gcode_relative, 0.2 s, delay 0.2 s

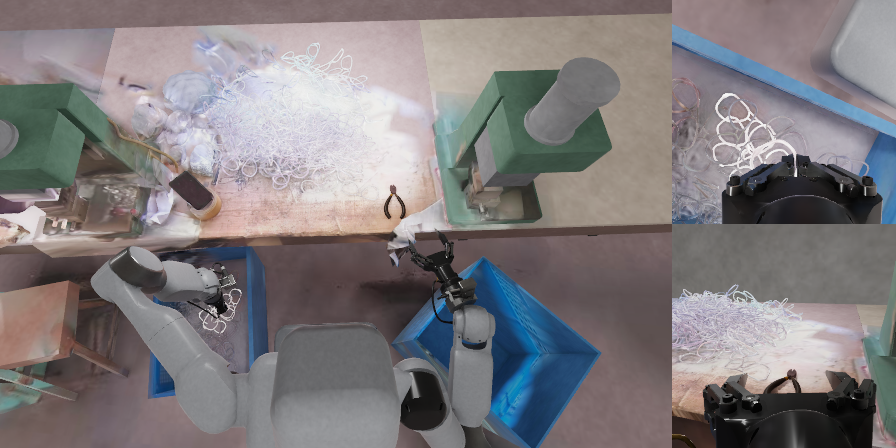R 415 -310 144, 92 29 -25, 29 -96 -2, 88. L 261 393 -267, -17 2 -99, -87 -48 14, 2. Camera 79 -38 1154, 35 -1 -94, -3 -100 0

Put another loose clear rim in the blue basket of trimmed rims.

T2 G91 G1 X-7.0 Y6.7 Z-27.8 A0.0 B0.0 C-0.1 S0.0
